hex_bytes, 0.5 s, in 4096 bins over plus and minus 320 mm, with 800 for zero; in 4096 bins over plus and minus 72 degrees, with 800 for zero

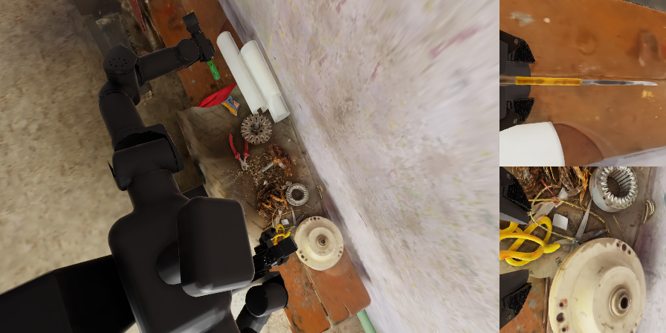R 117 1057 -87, 42 88 24, 50 0 -86, 56. L -199 1065 733, -11 86 50, 90 -13 41, 10. Camera 1130, 0 98 19, 100 0 0

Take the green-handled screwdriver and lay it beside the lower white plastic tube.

7B78059227FA80380F5027AC7E09027FF8017FEFFF
